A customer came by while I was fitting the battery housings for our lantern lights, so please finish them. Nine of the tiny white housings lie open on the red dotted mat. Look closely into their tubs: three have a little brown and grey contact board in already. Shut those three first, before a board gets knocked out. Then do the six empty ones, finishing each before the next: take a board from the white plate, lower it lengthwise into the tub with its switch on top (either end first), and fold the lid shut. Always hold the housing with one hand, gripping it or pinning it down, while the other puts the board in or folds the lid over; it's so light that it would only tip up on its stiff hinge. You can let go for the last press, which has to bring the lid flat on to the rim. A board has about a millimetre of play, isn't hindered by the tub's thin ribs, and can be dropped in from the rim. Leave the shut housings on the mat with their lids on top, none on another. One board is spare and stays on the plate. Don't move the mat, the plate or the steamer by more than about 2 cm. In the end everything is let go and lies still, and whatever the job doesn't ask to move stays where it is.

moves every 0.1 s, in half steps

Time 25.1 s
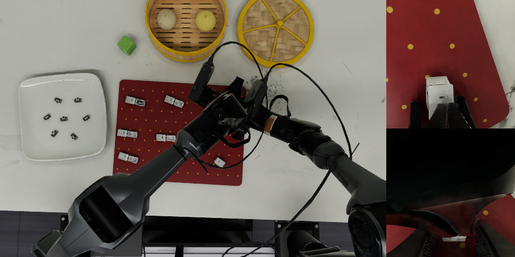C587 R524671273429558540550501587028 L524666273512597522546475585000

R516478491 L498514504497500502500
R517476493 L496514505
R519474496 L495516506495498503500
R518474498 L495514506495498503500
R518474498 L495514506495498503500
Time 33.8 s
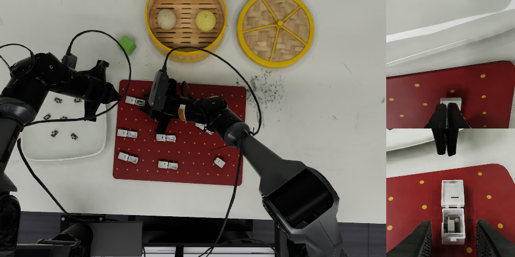C587 R468670275417552520524500597029 L453665278537593495524496597000

R502510499 L500516500497500495500
R502506499 L500518500497500495500
R503504498 L498518501
R503504498 L497518499495500496500
R502504496 L497520499495500496500
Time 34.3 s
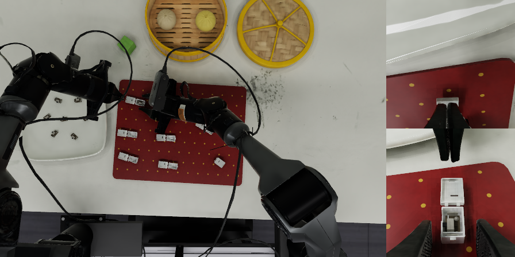C587 R468671275417552520524500597029 L454666278539592494525495597000

R502504499 L497518499494500495500
R502502499500500500479 L498518501497500495500
R500500500500500500479 L497516499497500495500
R500500500500500500489 L497516499497500495500
R500500500500500500494 L497518499495498496500
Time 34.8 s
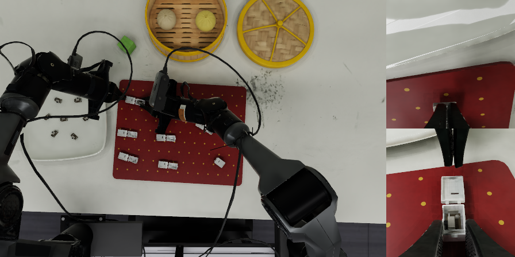C587 R468671275417552521524500597014 L455668278543590494525495597000

R500494500500500500494 L497518499495498496500
R502488499500500500494 L497518499495500496500
R502486499 L497514499
R500484500 L494512499
R500480500 L496512498
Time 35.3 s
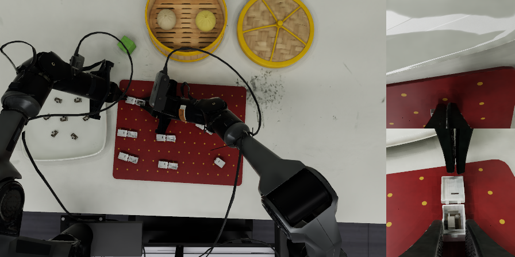C587 R468671275417552520524501597014 L455669279544589493526495596000

R500482500 L496510498
R498482501 L496510498
R499484503 L494510499
R498484501 L496508498
R498484501 L496504498
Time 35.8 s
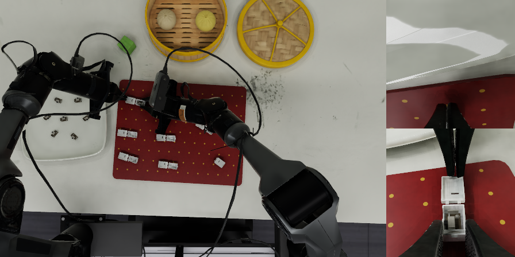C587 R468671275417552520524501597014 L455670278544589492525496597000

R498484501
R498488501
R500492500
hold
hold
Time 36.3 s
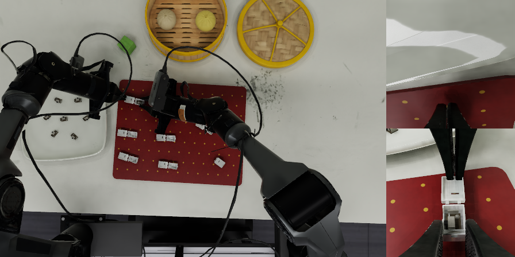C587 R468669275417552521524500597014 L455670279544589492525496597000

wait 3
L505502497499500498500
L509502496497498499500
L514502493494498499500
L518504490493498500500
L516502491496498501500
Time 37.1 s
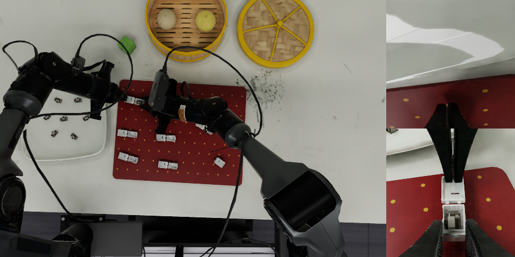C587 R468669275417552521524500597014 L456670278545589491524498597000

L514498495
L508490497
L508482497502500499500
R498502501 L509478496503500501500
R500504500 L509474496504500502500
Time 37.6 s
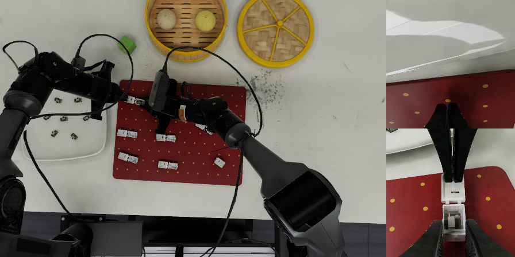C587 R468669275417552521524500597014 L456669278545589492523498597000

R500506500 L515476494504500509500
R498510501 L520482491503502515500
R498514501 L522488490503502525500
R498516504 L524490493504502534500
R499514503 L523490499507500539500
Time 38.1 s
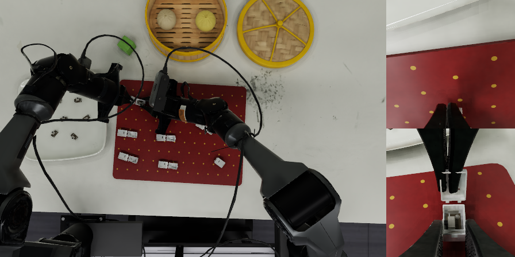C587 R469670275417552521524500597014 L460667275533594490524501597000

R498514501 L523488501513498540500
R498510501 L521490502513498537500
R498510501 L522492504514498531500
R498508501 L523494506514498527500
R498508501 L523498506513498523500
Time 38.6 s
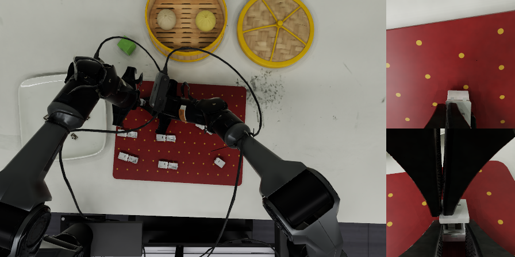C587 R469671275417552521524500597014 L465667273511599494524503597000

R498506501 L519494506511500519500
L513492508511500519500
L507492507507500514500
L503494505505500511500
L499498503503500508500
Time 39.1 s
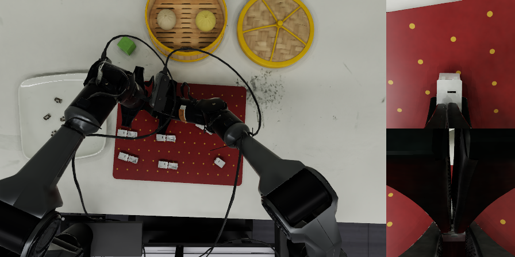C587 R468671275417552520524500597014 L468666274503600499523501597000

L498498504503500505500
R502498499500500500516 L498502504
R503498501500500500516 L501506504
R513488498500500500511 L501512504
R521480495 L501518504
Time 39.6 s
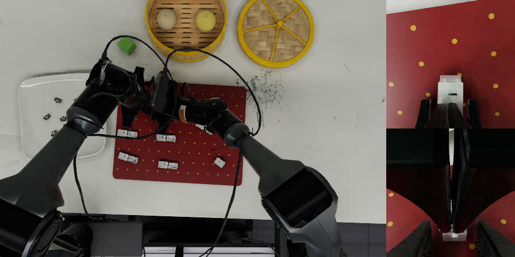C587 R469671274417552520524501597029 L467667274501600498523501597000

R521480495 L501516504
R522474497 L499516503
R520474498 L501516502
R522476497 L500514500
R520478498 L500514500
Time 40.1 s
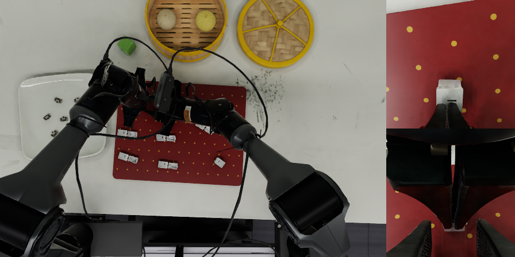C587 R472668274417552520524500597029 L468669274501600498523501597000

R518480498 L498512501
R518480498 L499510503
R518480498 L499508503
R515484497 L499508503
R512488499 L498508501
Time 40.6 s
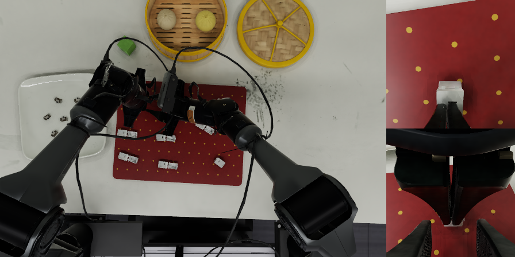C587 R473666274417552520524500597029 L468669274501600499523501597000

R509490499 L498508501
R507490500 L500508500
R507490500 L500506500
R507490500 L500506500
R507492500 L498506501
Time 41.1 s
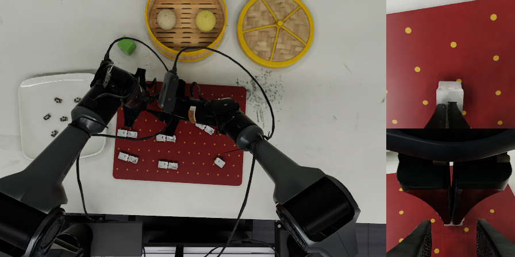C587 R474665273417552520524500597029 L468669274501600499523501597000

R504496499 L500506500
L500506500
L500506500
L500506500
R504498499 L499496503502502499500
R510494500500502500500 L501486504506502498500
R520490501500504500500 L503470508509502496500
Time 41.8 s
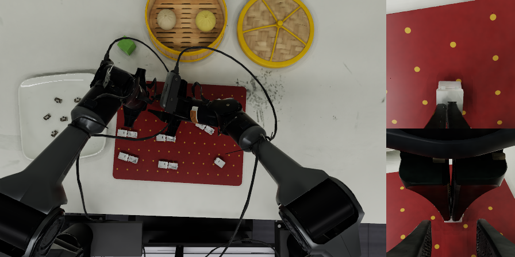C587 R476665273417552521524500597029 L468669274501600500523500597000

R529486500500506500500 L505452511513500494500
R534488501500508500500 L488454511511502495500
R536490502500508500500 L471464508508504497500
R531494503501506502500 L445474504504506499521
R529498504503506501500 L420478504500506500521
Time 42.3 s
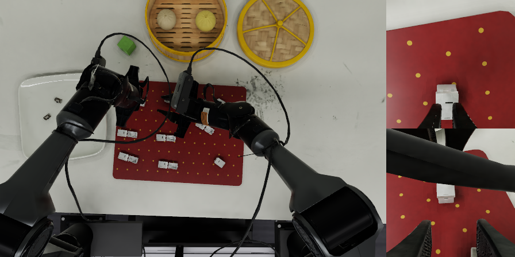C587 R482663273418553524528501596029 L463665275502600504525496597013

R526500502 L413478504500506500514
R524502503501506502500 L411478505500508500500
R522504504501506502500 L412478502500508500500
R522506504501506502500 L411478501500508500500
R522506504 L412482500500508500500
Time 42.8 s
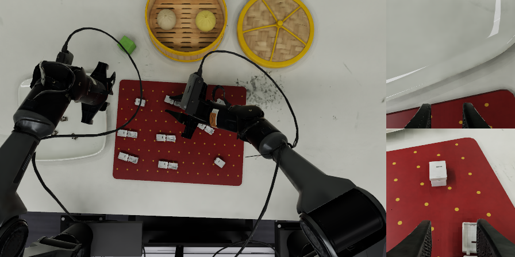C587 R488664273419553526532501595029 L444663277501600504529496596020

R521506502503504501500 L413484497499508498500
R519504504 L413486497497508499500
R517504503503504501500 L413488497497508499500
R515506504 L415490496497508499500
R514506503501504502500 L417492496499508498500
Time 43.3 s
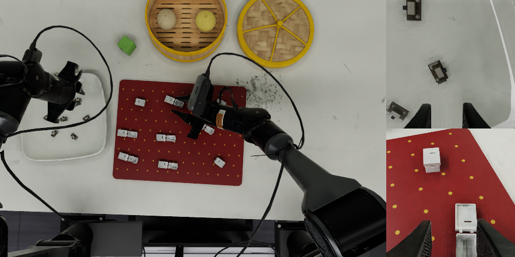C587 R491666273420553528533501594029 L425662278500600502534498594020

R509504503 L444492497
R508504502 L452494497499504498500
R507502503501504502500 L457496498499504498500
R507504503 L457498498
R507502503 L458498499499504498500
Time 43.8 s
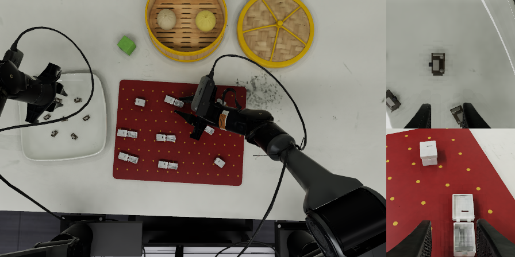C587 R493667272420553529535501594029 L415663277500600501537499593020

R505502504 L467496501
R505502504 L473494504
R505500504 L478492503499502498500
R504502502 L481492504
R502502503 L482492502
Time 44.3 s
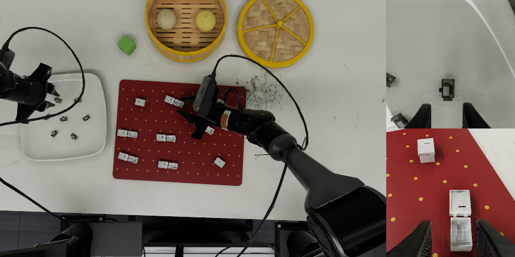C587 R494667273420552529535501594029 L409664277500600500539500592020

R502502503 L482492502
R502502503 L484492501501502497500
R502502503 L489490502
L496490501
L498490501
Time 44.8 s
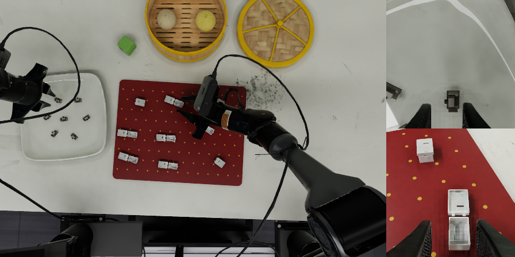C587 R495667273420552530535501594029 L407664277500600500540500592020

L501490502
L501490502
L501490502
L501492502
R500504500 L501494502
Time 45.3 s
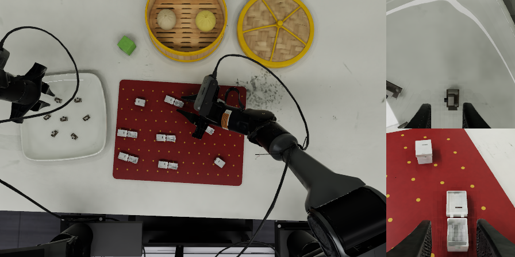C587 R495666273420552530536500593029 L407663277501600500540500592020

R501504497 L501496502
hold
hold
hold
hold
R499506503 L501508502
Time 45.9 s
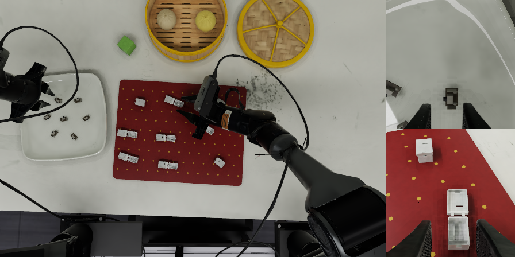C587 R495667273420552530536501593029 L407663277501600500539499592020

R501512504500502500500 L502518503
R502520506 L505534507
R501524509 L506548505
R502520506 L505550504
R501512504 L504542502
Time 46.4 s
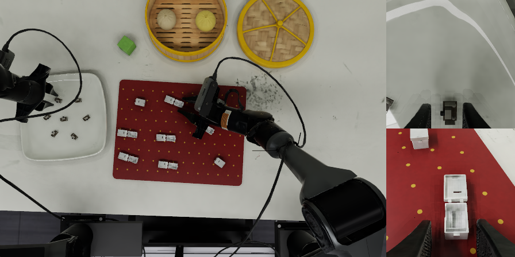C587 R495672273420552530536501593029 L407668278501600500539500592020

R498502504 L504528499
R498496504 L504518499
R498496504 L504512499
R498496504 L504512499
R498496504 L506512498
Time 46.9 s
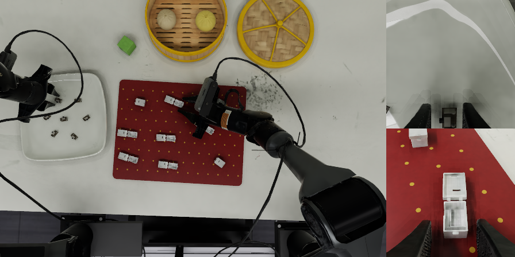C587 R495672273420552531536501593029 L407670278501600500539499592020

R499496503 L506512498
R499496503501502502478 L504510499
R499498503500502500478 L504506499
R498498501500500500489
R500498500500500500494
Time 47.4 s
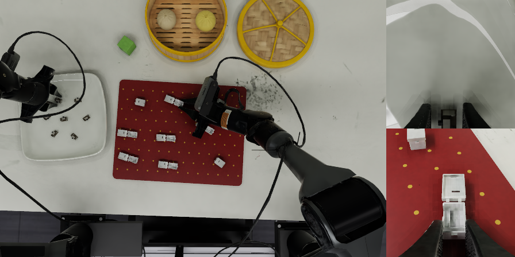C587 R495671274420552531537501593014 L407671278501600500540500592020

R499500498500500500494
R499500498500500500494
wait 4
L500500500500500500480
L500500500500500500480
L500500500500500500492
